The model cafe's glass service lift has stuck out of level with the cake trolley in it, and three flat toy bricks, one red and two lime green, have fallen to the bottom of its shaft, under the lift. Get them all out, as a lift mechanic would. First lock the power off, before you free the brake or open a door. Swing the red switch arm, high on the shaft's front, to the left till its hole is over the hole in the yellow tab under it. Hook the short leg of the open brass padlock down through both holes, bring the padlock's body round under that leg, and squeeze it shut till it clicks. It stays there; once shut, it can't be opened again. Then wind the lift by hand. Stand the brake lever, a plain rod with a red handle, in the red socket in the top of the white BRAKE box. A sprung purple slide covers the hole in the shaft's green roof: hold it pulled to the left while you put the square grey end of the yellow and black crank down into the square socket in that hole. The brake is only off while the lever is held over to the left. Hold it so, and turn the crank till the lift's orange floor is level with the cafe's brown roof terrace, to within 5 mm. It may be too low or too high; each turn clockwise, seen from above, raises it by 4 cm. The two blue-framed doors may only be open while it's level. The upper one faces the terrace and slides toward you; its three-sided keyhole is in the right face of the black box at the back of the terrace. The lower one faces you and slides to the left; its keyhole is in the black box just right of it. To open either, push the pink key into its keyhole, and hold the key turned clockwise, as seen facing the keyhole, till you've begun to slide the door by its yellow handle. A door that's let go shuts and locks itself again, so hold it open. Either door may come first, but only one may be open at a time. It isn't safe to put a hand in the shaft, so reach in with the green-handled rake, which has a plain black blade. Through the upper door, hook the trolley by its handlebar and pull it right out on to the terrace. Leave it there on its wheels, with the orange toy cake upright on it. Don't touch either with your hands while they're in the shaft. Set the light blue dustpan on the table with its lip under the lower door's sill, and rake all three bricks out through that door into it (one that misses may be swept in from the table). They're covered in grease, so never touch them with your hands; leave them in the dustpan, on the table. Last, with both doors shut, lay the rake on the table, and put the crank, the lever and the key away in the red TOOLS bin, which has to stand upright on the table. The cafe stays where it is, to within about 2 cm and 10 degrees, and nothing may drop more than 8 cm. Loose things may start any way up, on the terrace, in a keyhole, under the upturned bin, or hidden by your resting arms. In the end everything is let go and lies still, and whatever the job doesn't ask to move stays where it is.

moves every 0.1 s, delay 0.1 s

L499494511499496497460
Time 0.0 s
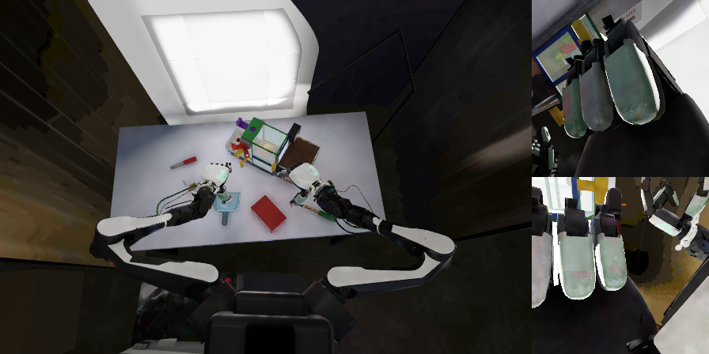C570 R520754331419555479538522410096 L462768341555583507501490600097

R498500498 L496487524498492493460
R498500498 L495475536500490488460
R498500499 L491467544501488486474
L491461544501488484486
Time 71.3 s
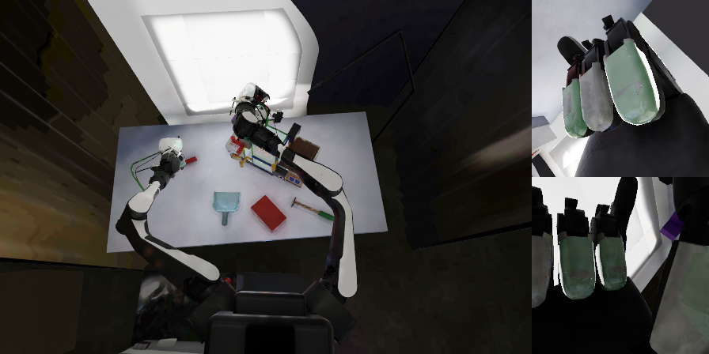C570 R496717391500600501526501404038 L403787380529595513471495596042

L519504502501498492500
L518504501500499493500
L518504501500499493500
L518504502500498493500
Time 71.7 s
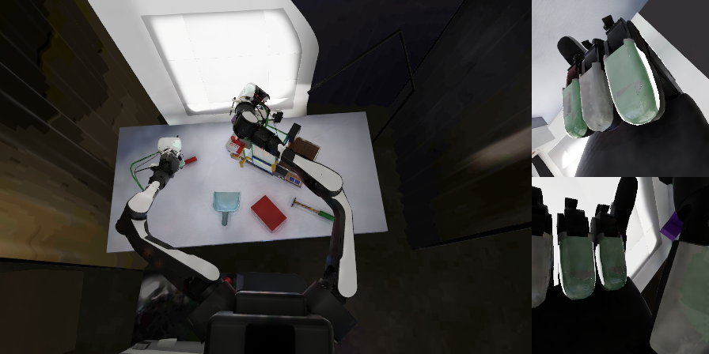C570 R496717391500600501526501404038 L403786380528595514471494595042

L518504502500498492500
L519504502500498492500
L519504501500499493500
L519504502500499492500
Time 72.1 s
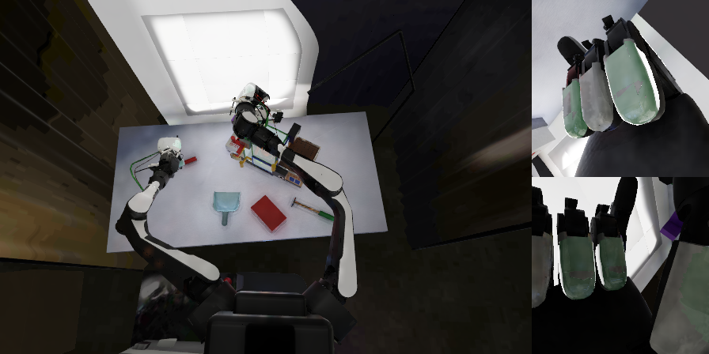C570 R496717391500600501526501404038 L402786380528595514471494595042

L519504502500498492500
L518504501500498493500
L519504501500498492500
L519504502500499492500
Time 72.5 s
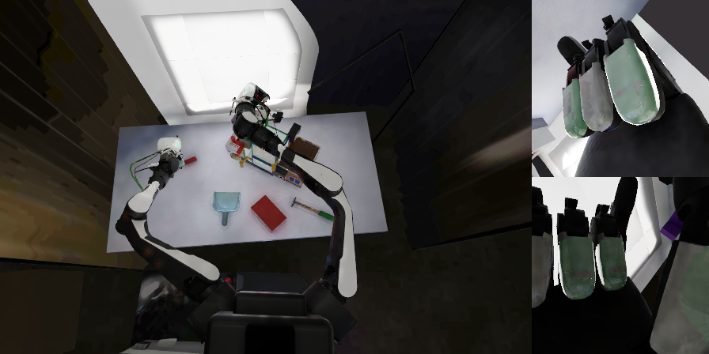C570 R496717391500600501526501404038 L402786380528595514471495595042

L518504502500499492500
L518504502500498493500
L518504502501498493500
L520504502501498492500
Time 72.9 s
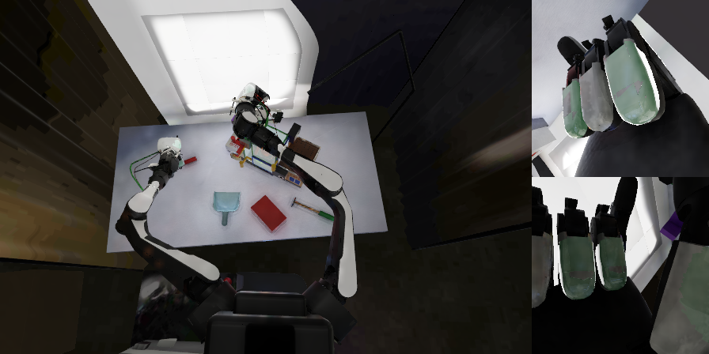C570 R496717391500600501526501404038 L402786380528595514471495595042

L519505501500499493500
L519504501500499492500
L519504502500498492500
L518504501500498493500
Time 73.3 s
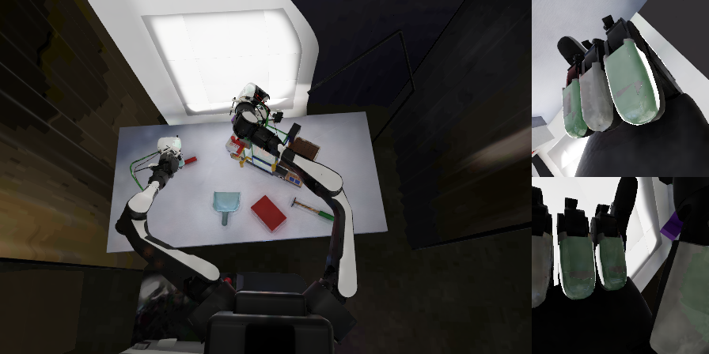C570 R496717391500600501526501404038 L402786381528595514471494595042

L519504502500498492500
L519504502500499493500
L519504502500499493500
L519505501500498492500
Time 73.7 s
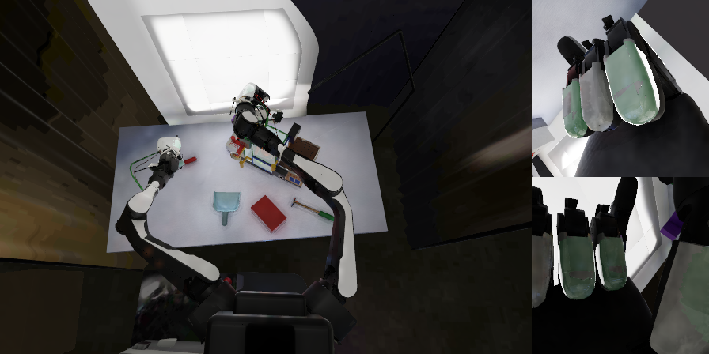C570 R496717391500600501526501404038 L402786381528595514471494595042

L519505501500498492500
L524503502500498490500
L533501503499498486500
L536500503499498485500
L530501502500498488500
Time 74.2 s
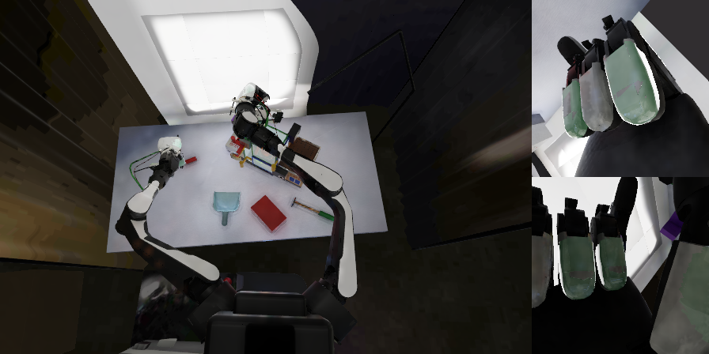C570 R496717391500600501526501404038 L405786381532594514469496595042

L523502501500498491500
L520502502500499492500
L520502502500499492500
L519503502500499492500
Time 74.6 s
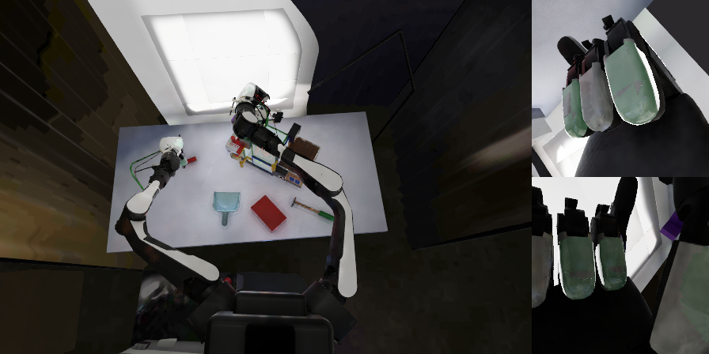C570 R496717391500600501526501404038 L407786381534593513469498595042

L519503502500498492500
L519503502500498493500
L520503502500498492500
L520503502500499492500
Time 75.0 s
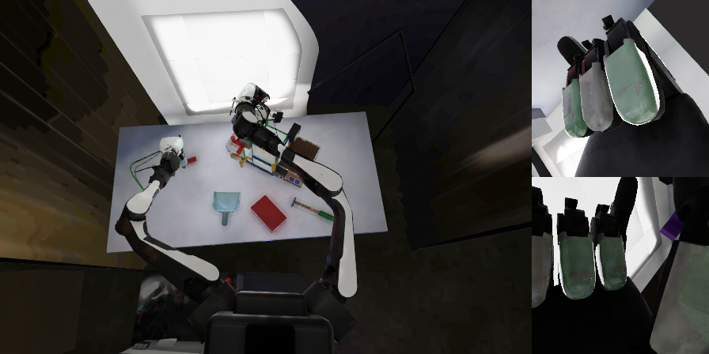C570 R496717391500600501526501404038 L407786380535593513469498595042

L520503502500499492500
L520503502500499492500
L520503502500498492500
L519503502500498493500
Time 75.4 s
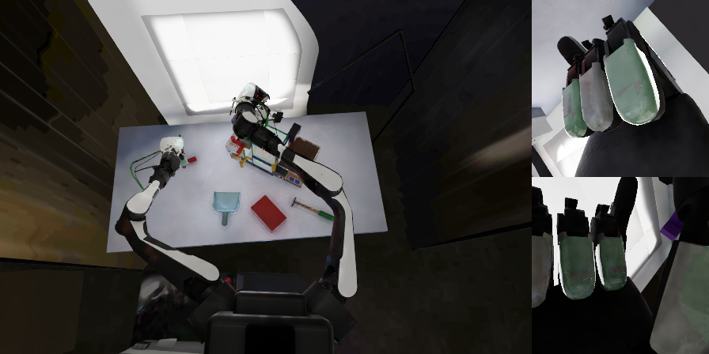C570 R496717391500600501526501404038 L407786380535593513469498595042

L520503502501499492500
L500500500500500500500
L500500500500500500500
L509500502501498494500
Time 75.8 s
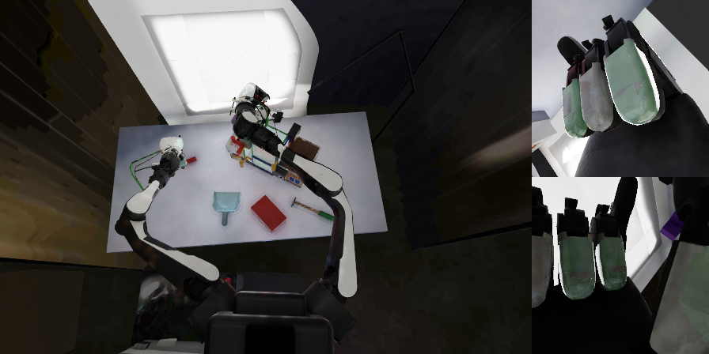C570 R496717391500600501526501404038 L405785380531594512471497596042

L515502502501498493500
L518504501500498493500
L519504502500499493500
L519504502500499492500
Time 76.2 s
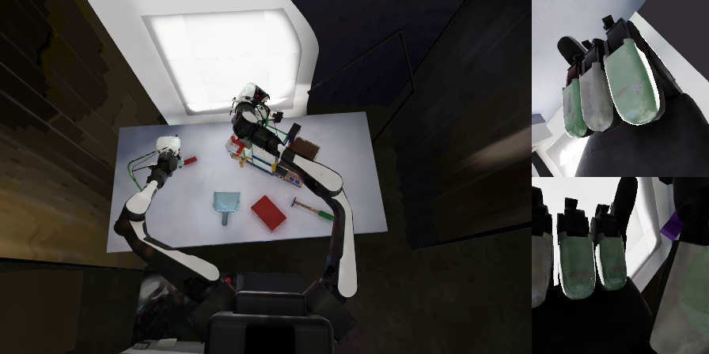C570 R496717391500600501526501404038 L402785380530595513471496596042

L519504502500498492500
L519504502500498493500
L520504502500498492500
L520504502500499492500
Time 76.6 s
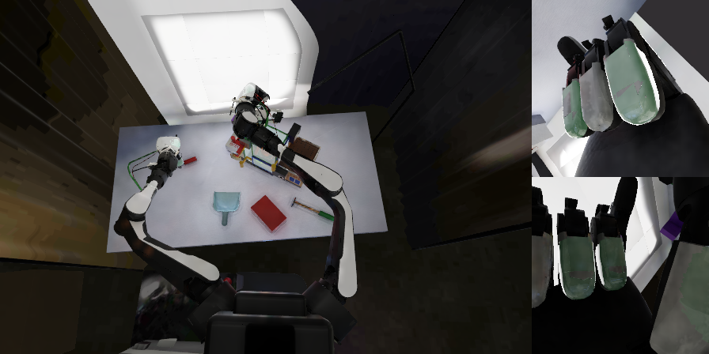C570 R496717391500600501526501404038 L402785380529595513470496595042

L520504502500499492500
L520504502500499492500
L519504502501498492500
L519504502501498493500
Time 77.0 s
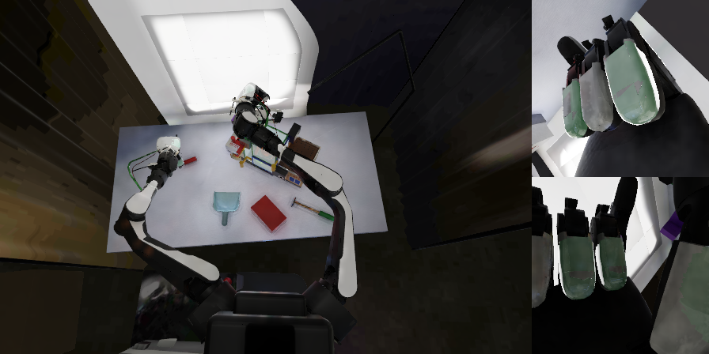C570 R496717391500600501526501404038 L403785380530595513471496596042

L519504502500499493500
L519504502500499492500
L519504502500499492500
L519504501500498493500
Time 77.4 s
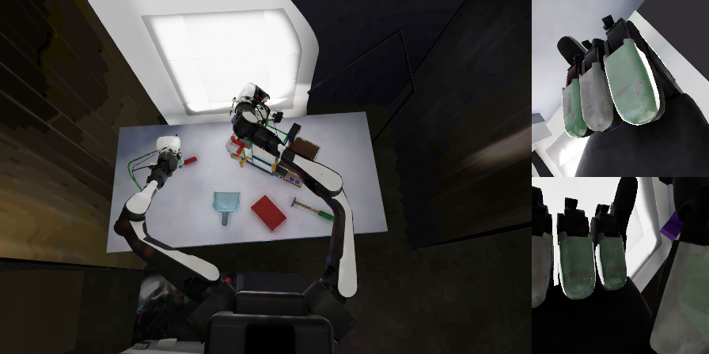C570 R496717391500600501526501404038 L403784381530594514471495596042

L519504501500498493500
L520504502500498491500
L519504502500499492500
L519504502500499493500
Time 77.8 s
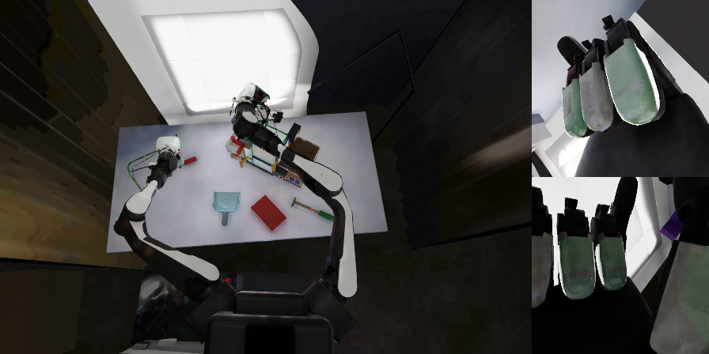C570 R496717391500600501526501404038 L402784380530594514470496595042

L520504502500499492500
L520504502500498492500
L519504501500499493500
L520504502500498492500
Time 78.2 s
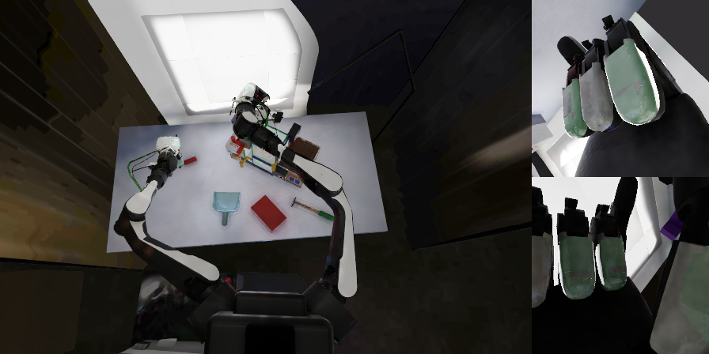C570 R496717391500600501526501404038 L402784380530595513471496596042

L519504502500498492500
L520504502501498492500
L520504502500499493500
L519504502500499492500
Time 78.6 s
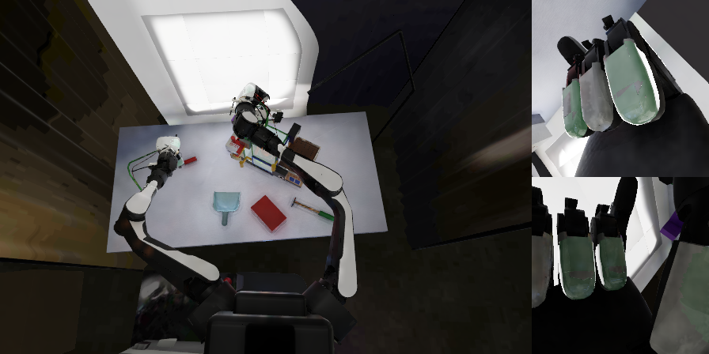C570 R496717391500600501526501404038 L402784380529595513470496595042

L519504502500499492500
L519504501500499493500
L519504502500498492500
L519504502500498492500
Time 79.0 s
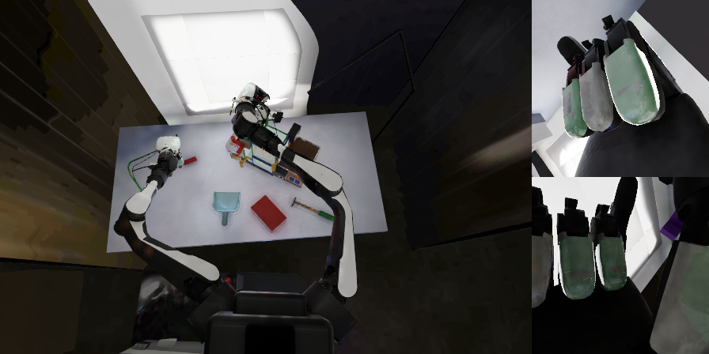C570 R496717391500600501526501404038 L402784380530594513471496595042

L519504502500499493500
L528508502500498490500
L537512502500497486500
L543515503500497484500
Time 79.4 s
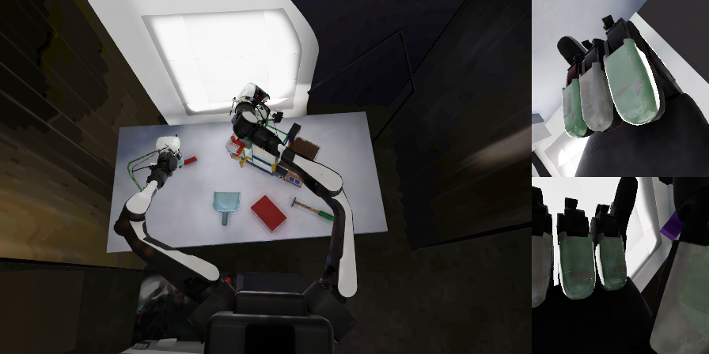C570 R496717391500600501526501404038 L403785380531594514469496595042

L546516502500498485500
L545516502500498486500
L543515502500498486500
L537516503499498488500
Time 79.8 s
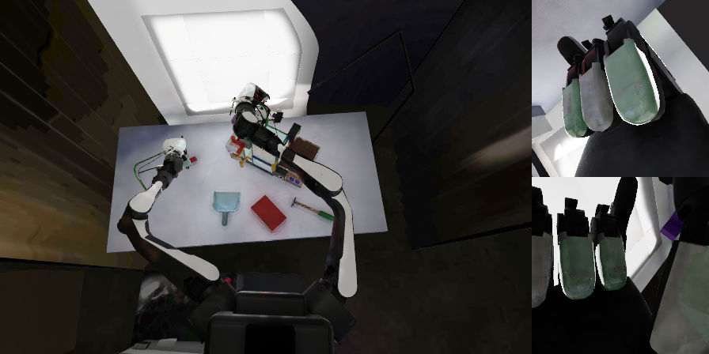C570 R496717391500600501526501404038 L411789381540591515467499594042

L531517503499499491500
L529517503499499492500
L526517503500498493500
L525512502500498492460
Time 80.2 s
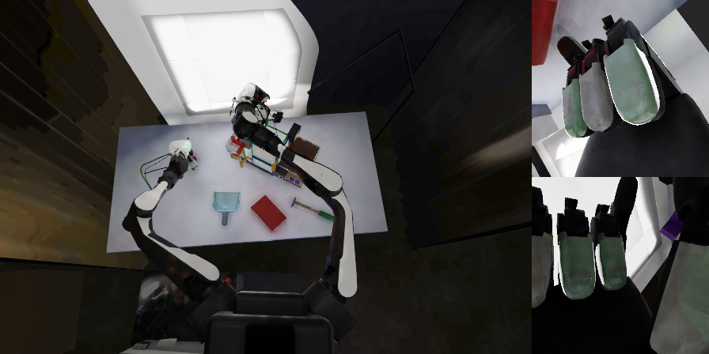C570 R496717391500600501526501404038 L416794381543589514467501595042

L523508501499498492460
L521505501499499493475
L521503501499499493487
L521504501500499492487
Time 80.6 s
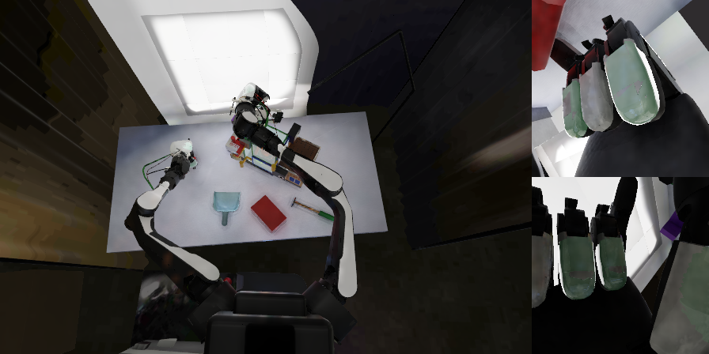C570 R496717391500600501526501404038 L416795382542589515467500594018

L522504501500498492487
L520494500499499493490
L522484501499499492490
L523472505502497489490
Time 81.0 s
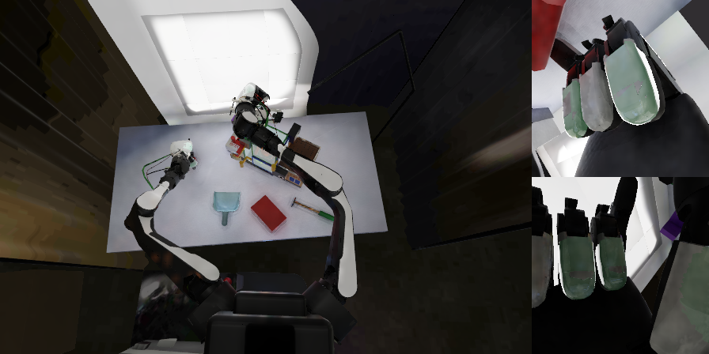C570 R496717391500600501526501404038 L417794381542590513468501595018

L522466509504495485490
L523470513506494481490
L526475516507494478490
L527481516507495478490
